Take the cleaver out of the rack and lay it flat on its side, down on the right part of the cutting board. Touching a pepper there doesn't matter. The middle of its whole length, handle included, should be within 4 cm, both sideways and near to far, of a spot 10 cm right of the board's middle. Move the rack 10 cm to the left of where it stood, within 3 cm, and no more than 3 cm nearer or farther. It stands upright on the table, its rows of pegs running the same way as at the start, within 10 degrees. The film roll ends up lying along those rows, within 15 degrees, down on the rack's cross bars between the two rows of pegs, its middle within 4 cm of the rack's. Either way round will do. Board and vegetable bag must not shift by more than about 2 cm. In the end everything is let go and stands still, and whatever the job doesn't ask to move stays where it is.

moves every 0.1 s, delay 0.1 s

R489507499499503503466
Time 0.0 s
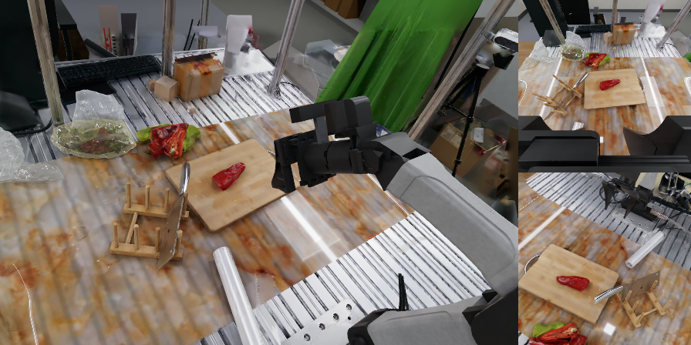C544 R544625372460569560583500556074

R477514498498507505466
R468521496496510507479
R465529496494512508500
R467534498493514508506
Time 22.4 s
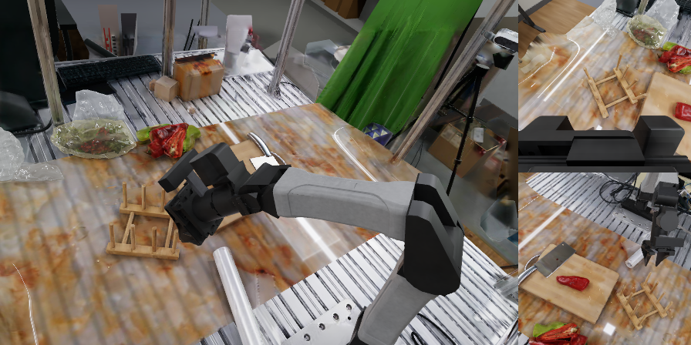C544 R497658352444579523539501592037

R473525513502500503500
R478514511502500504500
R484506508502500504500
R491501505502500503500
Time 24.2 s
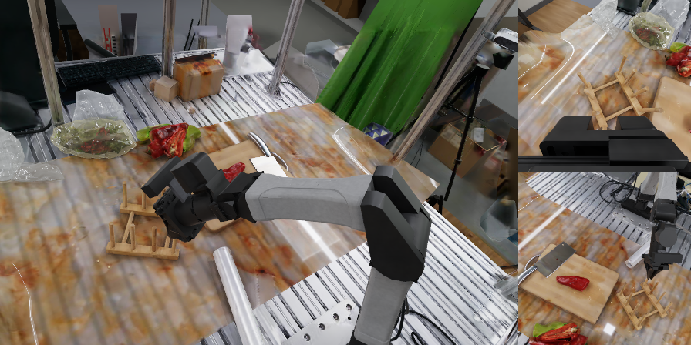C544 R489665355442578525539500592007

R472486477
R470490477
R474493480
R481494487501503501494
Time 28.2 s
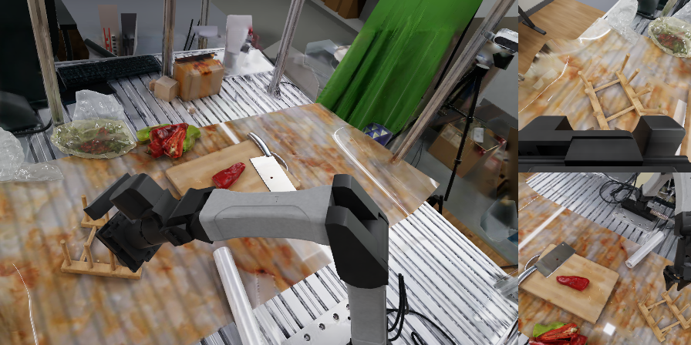C544 R471666341443578525539499592040

hold
hold
hold
R508491496500500500534
R517482493500500500534
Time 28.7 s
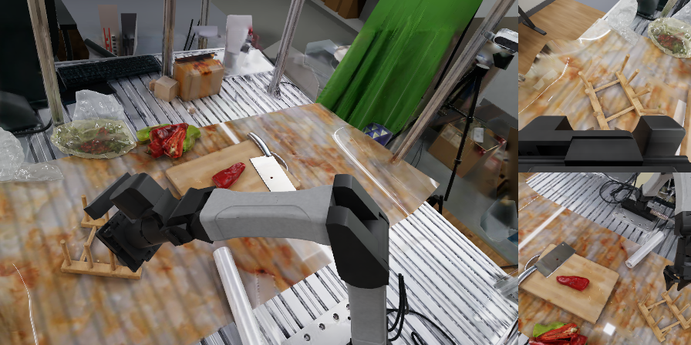C544 R471666341443578525539500592047

R526480489501503500522
R531483487501506501500
R534493485502510501500
R535501484502512500500
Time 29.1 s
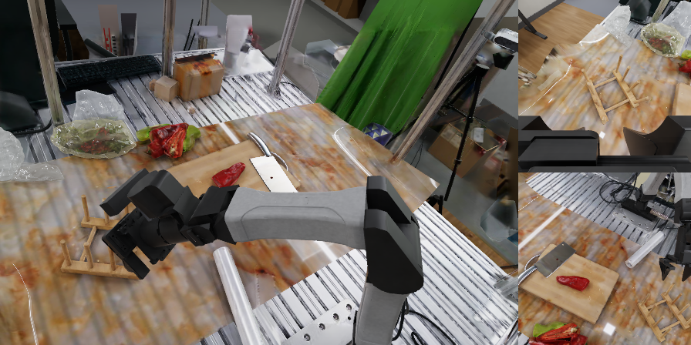C544 R479659338441576527542500591075

R533505485503514501500
R532504487504516503500
R532503488505517505500
R531502490506518506500
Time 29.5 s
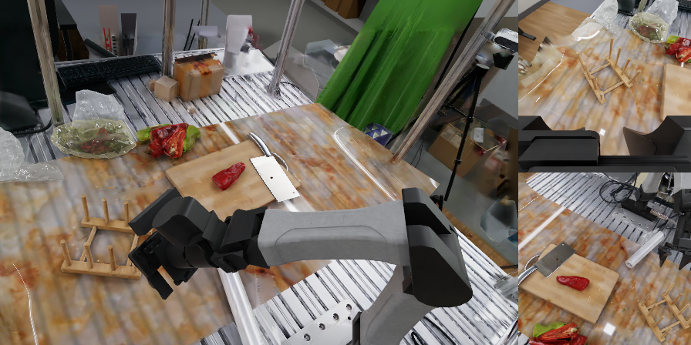C544 R492661332446576536552497585074

R530502490506519506500
R530502491506519506500
R532503491505519506500
R534504491505519506500
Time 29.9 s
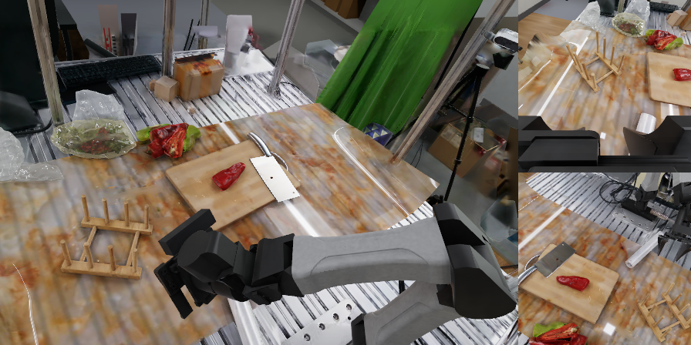C544 R503661326449572547565496576074

R535504491505520505500
R536505490505520504500
R539507491505520503500
R543509491506520502500
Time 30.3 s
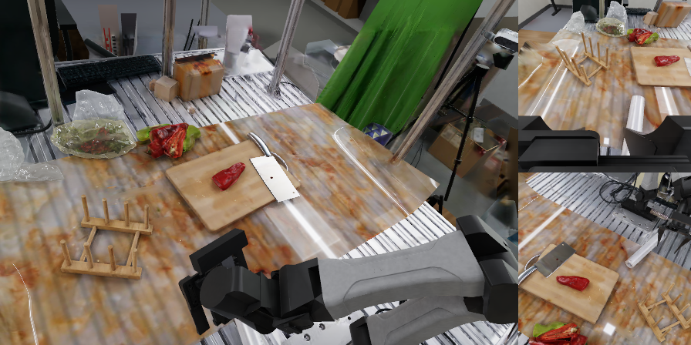C544 R513662321452566558576498565074

R543509493506520501500
R539508495505518501500
R534507498505516501500
R526505502504512500500
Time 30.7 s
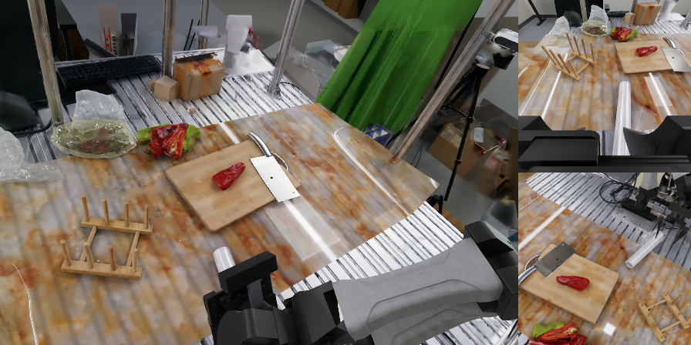C544 R524663316459562566585499553074

R522504502504510499500
R519503502504509499500
R518503500504508499500
R516504500504506499500
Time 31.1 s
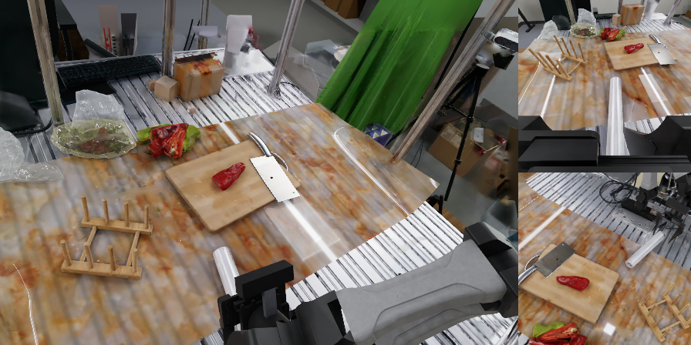C544 R529664315464561571589500545074

R515504500504506498500
R514504500504505498500
R515504500504505497500
R513504501504504497500
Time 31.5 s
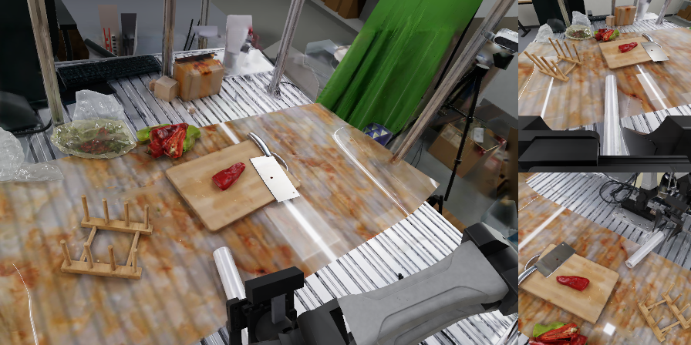C544 R532664314466559573591502540074

R510504502504503497500
R506503503504502497500
R504503503504501497500
R504503502503500496500
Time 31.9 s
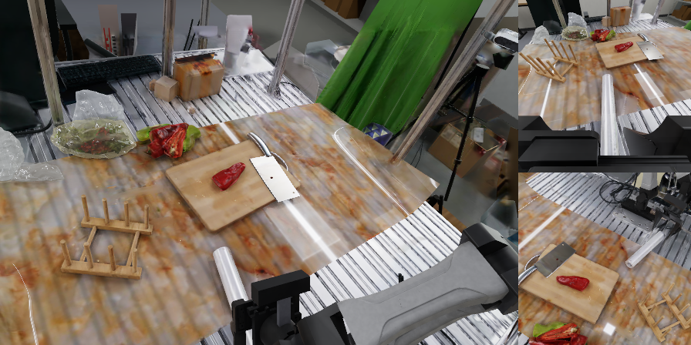C544 R534664314468559575593502538074

R503503502503500496500
R503502501503500497500
hold
hold
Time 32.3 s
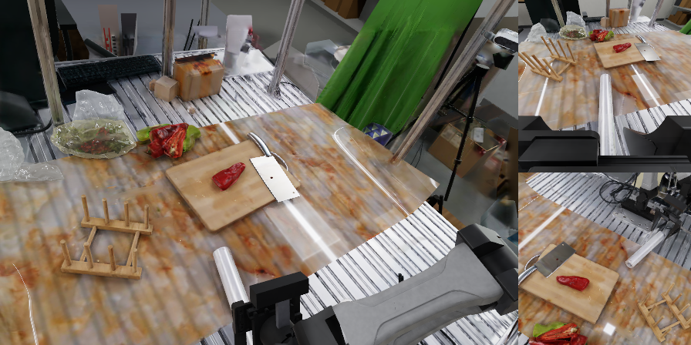C544 R535665314471558576593498537074

R498499500
R498499500
R498499500
R498499499
R498499499
R498499499
R498499499
R498499499
hold
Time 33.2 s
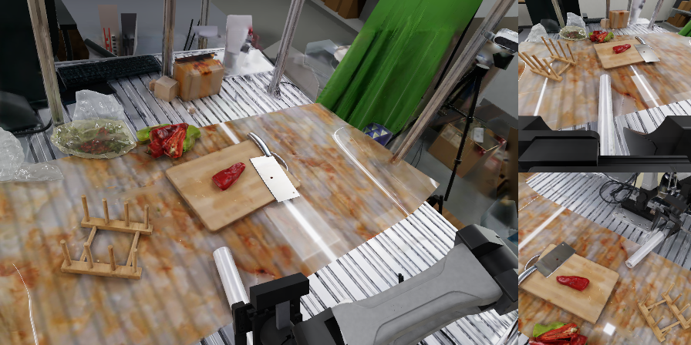C544 R535665314471557577593497537074

hold
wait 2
R502510499499500500494
R504521497499499500494
R506530497
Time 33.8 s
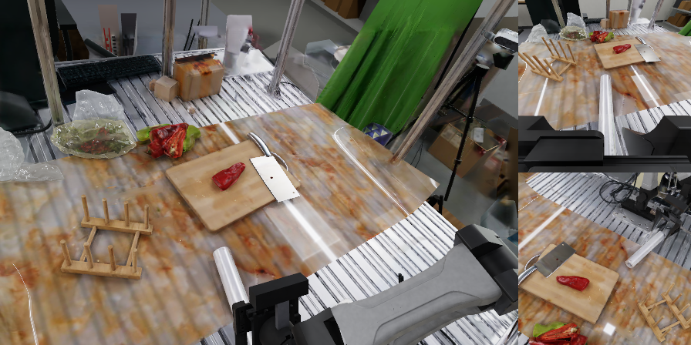C544 R535666314470557576593498537067

R508536497
R505535498
R500534497
R498523497498500503500
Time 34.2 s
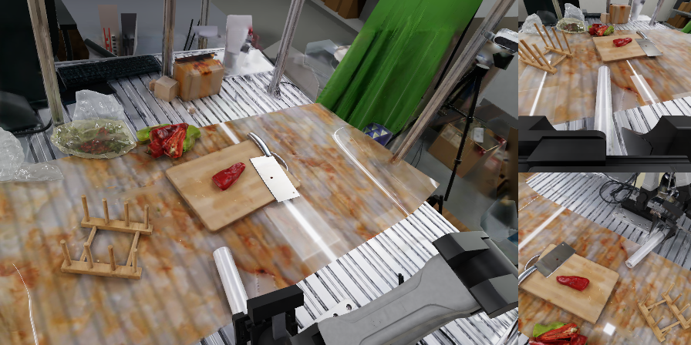C544 R537675314472557577592495538068

R498513497498500503500
R498505498498500503500
R501504499
R503504500
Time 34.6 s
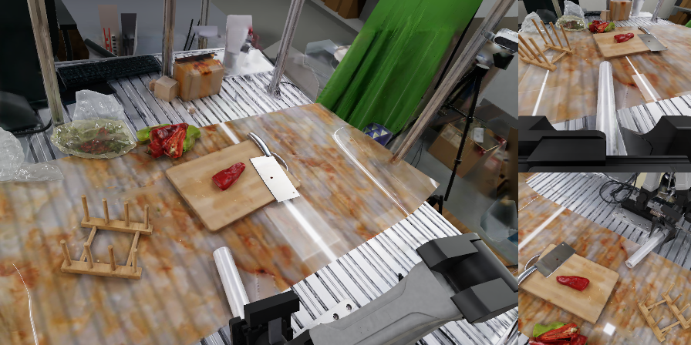C544 R536679313470557576593498538068

R504504500
R505504500
R504503500
R502501499500499500460
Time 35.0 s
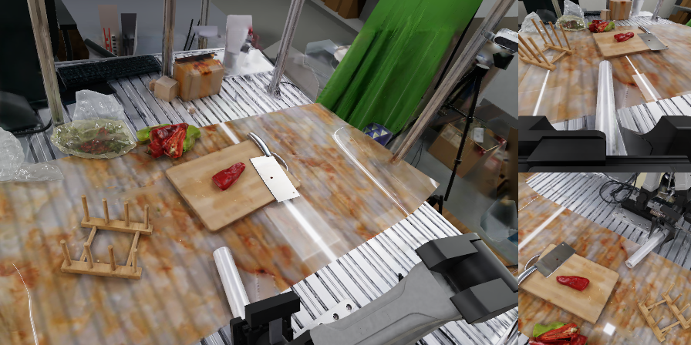C544 R537680314470557576593498538068

R501501499500500500460
R500500499500500500460
R499500500500500500461
R500500500500500500462
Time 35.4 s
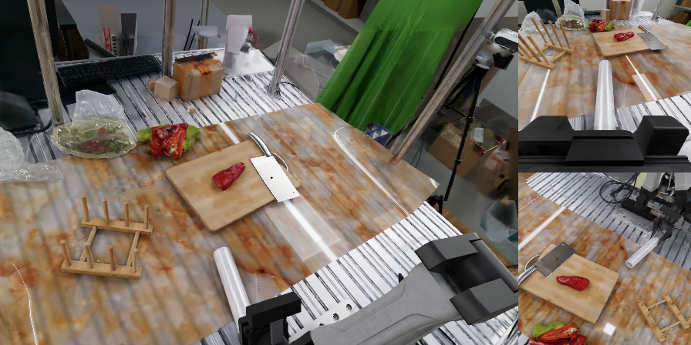C544 R537680313470557576592498538040

R500500500500500500462
R498485502500499500490
R496471503
R492459506500495500490
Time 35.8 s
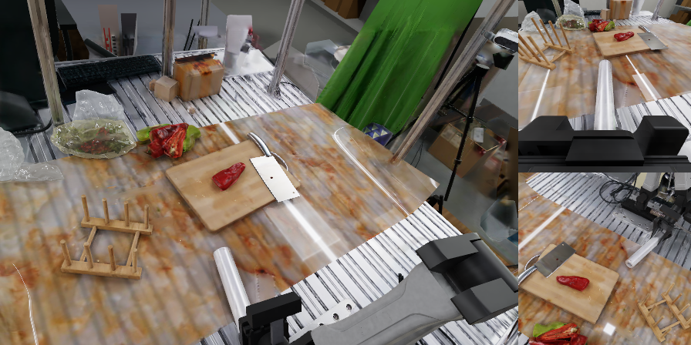C544 R537679313470558576592498538040

R486452510501492500490
R483452516503488499490
R482454519504484497490
R479456520505481497490
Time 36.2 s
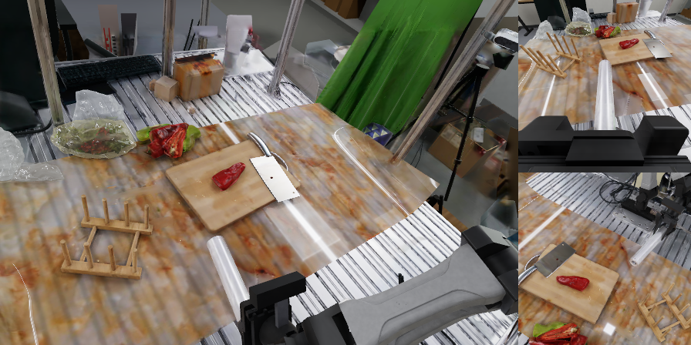C544 R534667315464560572590502544040

R473454518504479499490
R469451517504478500490
R466449516503477502490
R472459510503482503490
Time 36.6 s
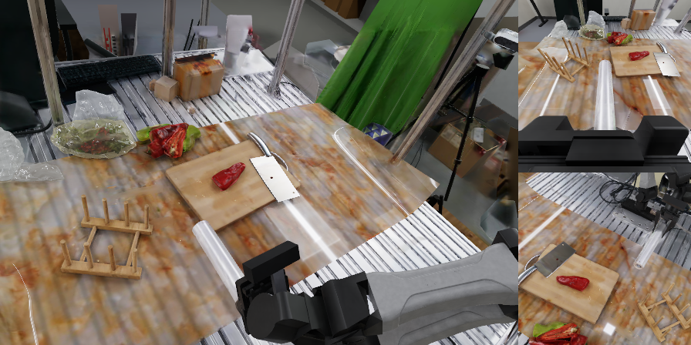C544 R530658321455562565581498558040

R479471505503488504490
R486481501503492503490
R489484501503496504490
R490483502502498505490
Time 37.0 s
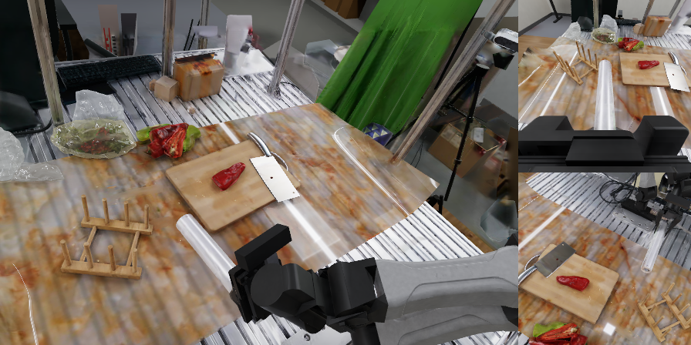C544 R527653323449562560574496567039

R489483503502499506490
R490483503502500506490
R491486502501500506490
R495491502501501504490
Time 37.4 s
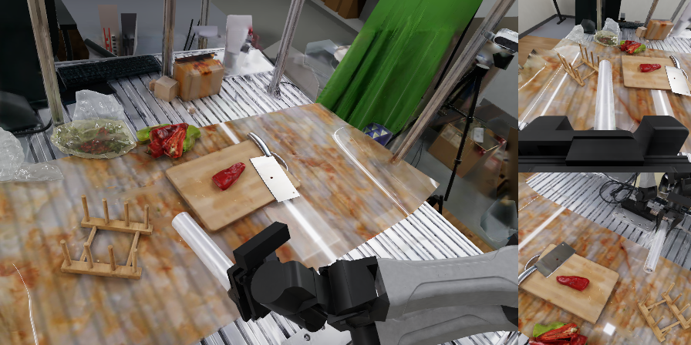C544 R525651323447561559573497569039

R498496502
hold
R501500502
R501501502
R501501501
R501501501
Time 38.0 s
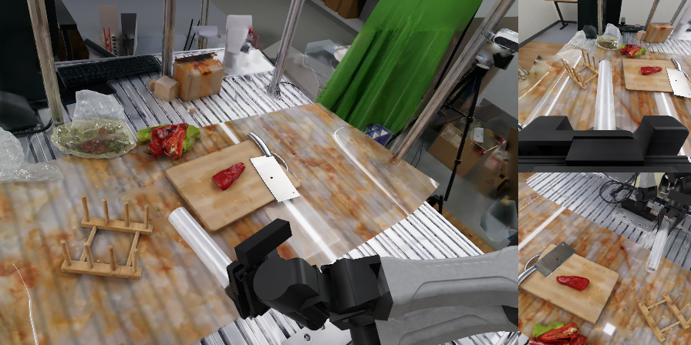C544 R523649323445559559573499569039

hold
hold
hold
hold
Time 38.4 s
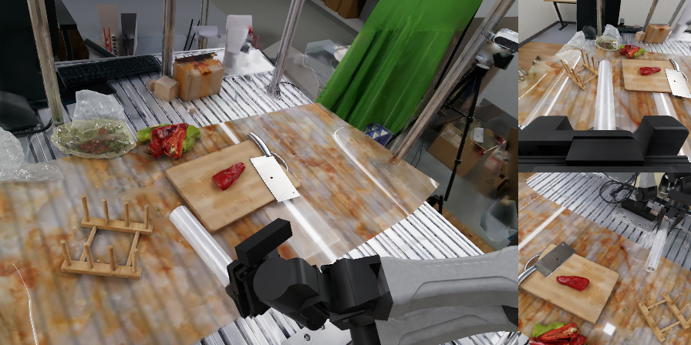C544 R524649323445558560573498568039

R490498509501492501490
R479494517502484502490
R468492523502477503490
R461492521502470503490
R456494516501465503490
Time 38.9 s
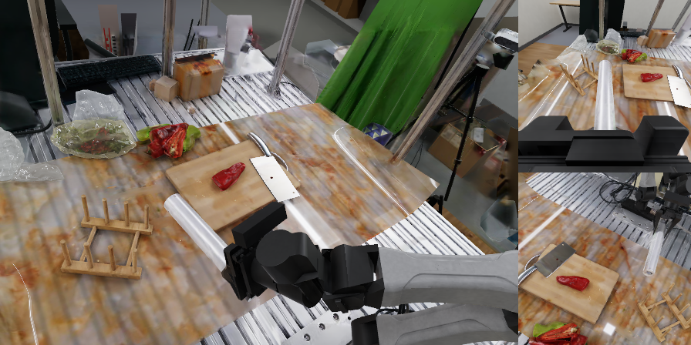C544 R520648331441557557569498573039

R452492514501463504490
R450489513501462506490
R449487512501461507490
R451488512501461507490
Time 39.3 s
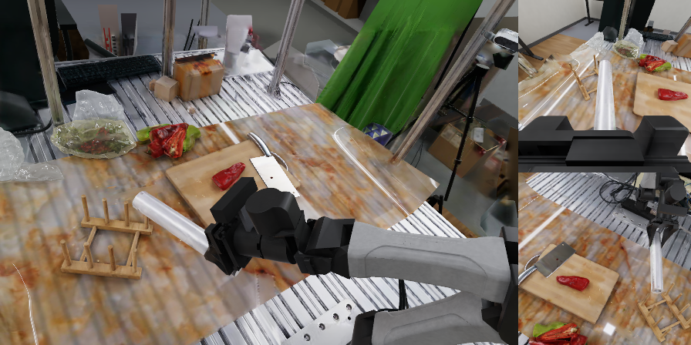C544 R510649341430560540549498587039

R452489512501462507490
R454490511501464506490
R457492511500467506490
R461497508500472505490
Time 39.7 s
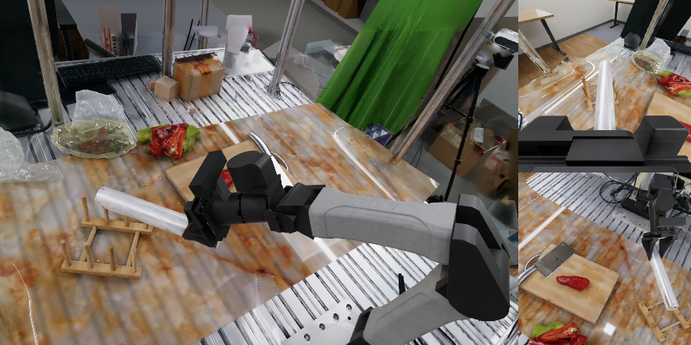C544 R496648350421558519523500597039

R467505505499477504490
R474518498498483502490
R478528494497487501490
R480534491497490502490
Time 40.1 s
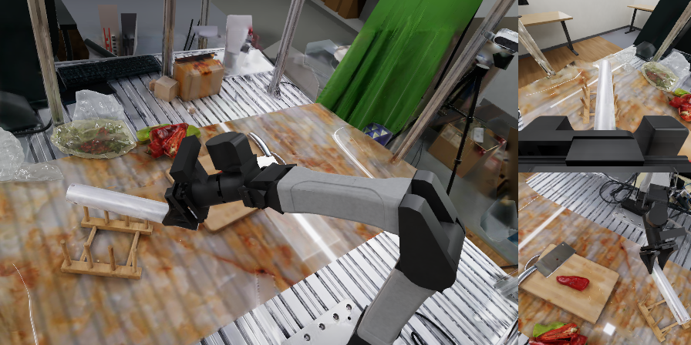C544 R486650356418557507508499600039

R479534492498492503490
R477533492500493505490
R477533490500493506490
R479535488500493505490
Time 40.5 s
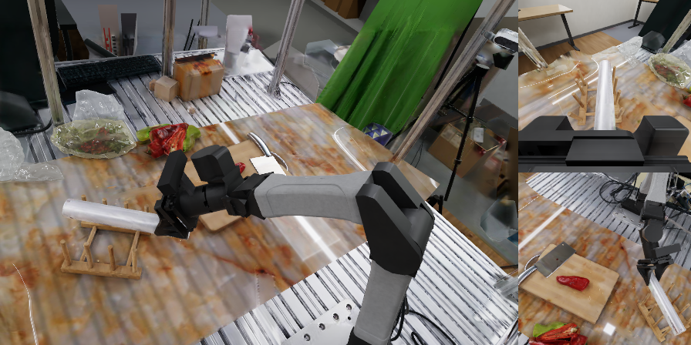C544 R481662358419558505506500600039

R484537488499494504490
R488536489499495503490
R490534489499496503490
R493522489498496503490
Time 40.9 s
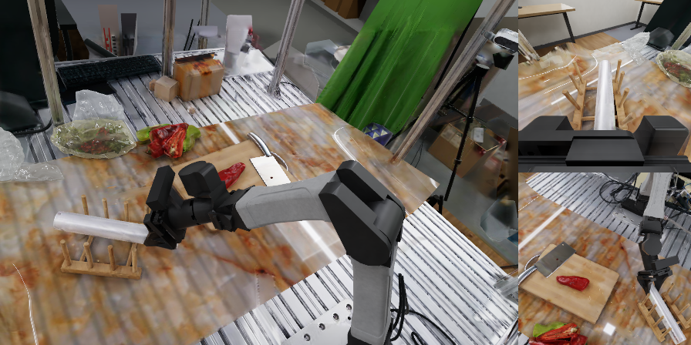C544 R476673357418557503504499600039

R496512489498496503490
R498504489498496503490
R499503488498496503490
R501504487497496502490
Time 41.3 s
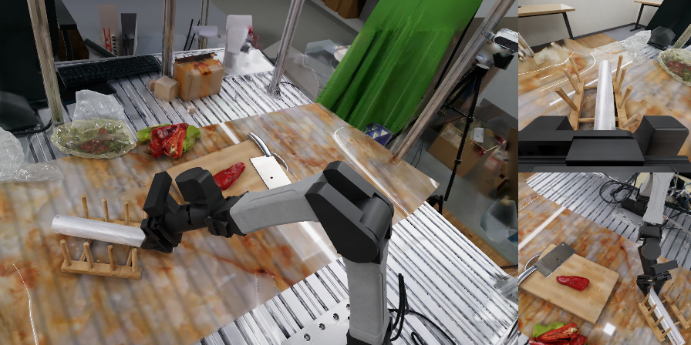C544 R475676358417556504504498600039

R502506487497496501490
R502505487497496500526
R500502489498496501526
R499501491498497500526
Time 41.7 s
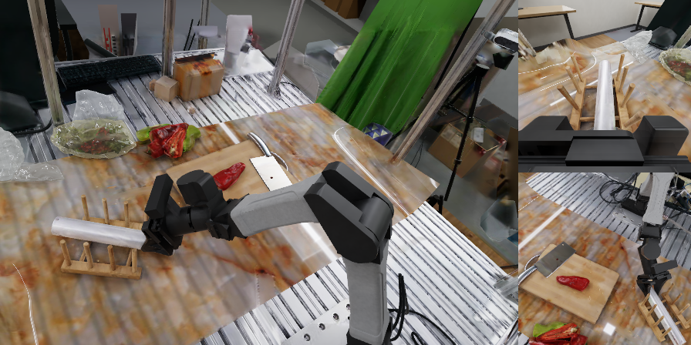C544 R475677357416554503503499600049

R503505493498499498507
R507508497498500496500
R508508499498501496500
R507507500498501496500
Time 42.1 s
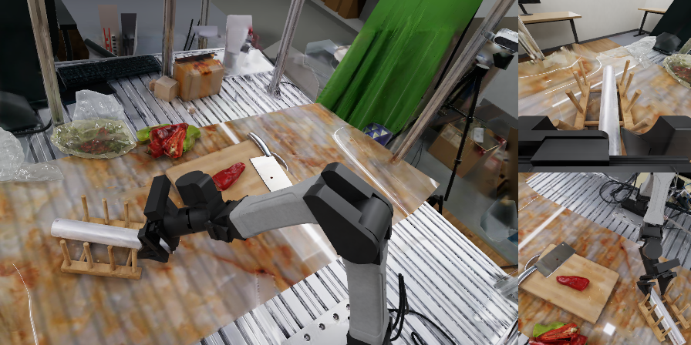C544 R473676355415552500500499600065

R506506500499501497500
R505490501
R503474502
R502460502
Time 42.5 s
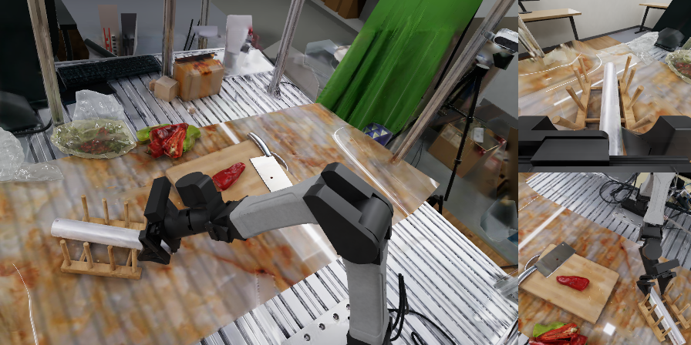C544 R475677354416555499500501600065

R498446504
R494439506502501503500
R495439506502501503500
R497458505
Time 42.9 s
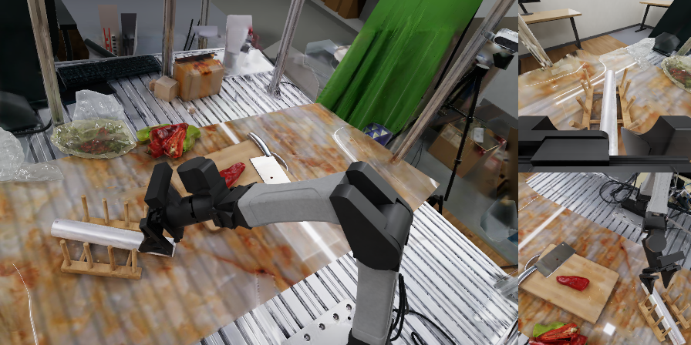C544 R475665353417555499500502600065

R500476503
R501490502
R501494502
R499492503
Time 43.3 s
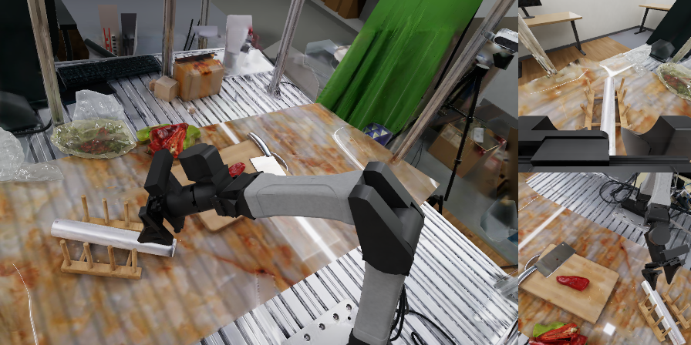C544 R475659353417556499500502600065

R497490504
R496489504
R496489504
R497491503
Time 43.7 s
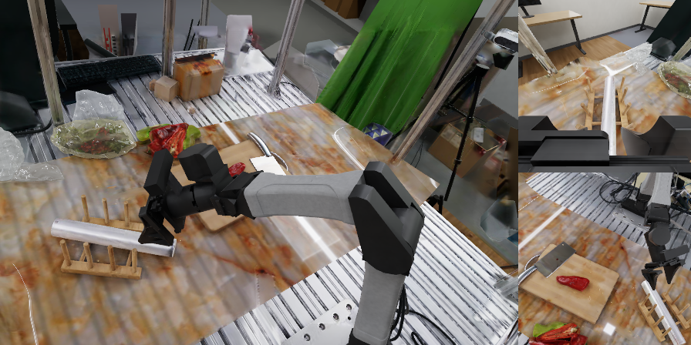C544 R475658353417556499500502600065

R498494502
R499496501
R499498501
R500499502
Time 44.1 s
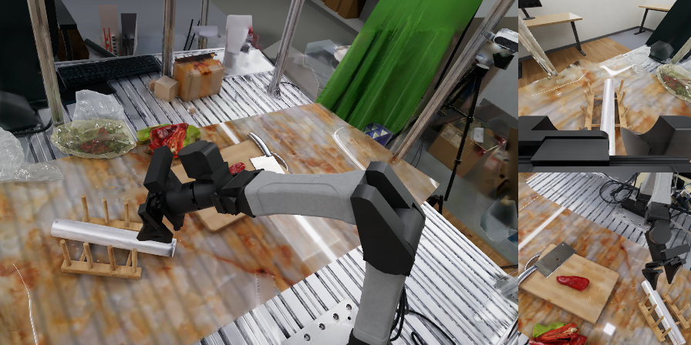C544 R475657354416555499500501600065

hold
hold
hold
hold
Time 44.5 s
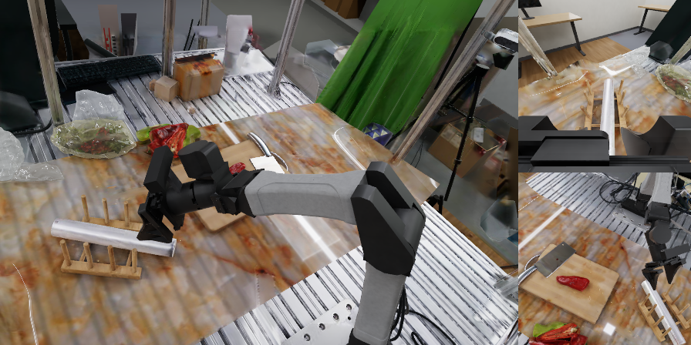C544 R475657354416555499500501600065

hold
hold
hold
hold
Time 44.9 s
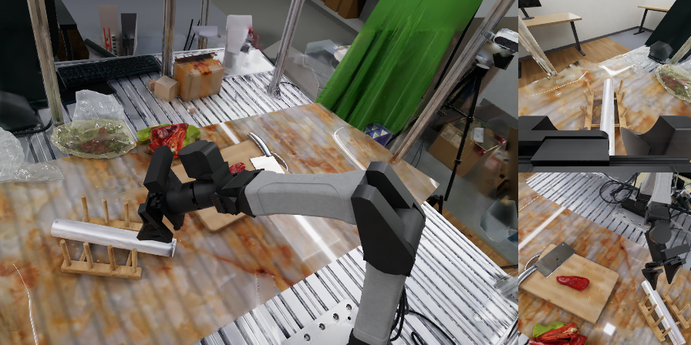C544 R475657354416555499500501600065

hold
hold
hold
hold
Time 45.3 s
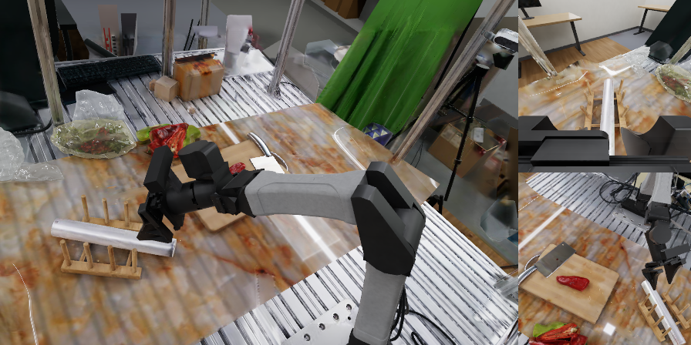C544 R475657354416555499500501600065

done
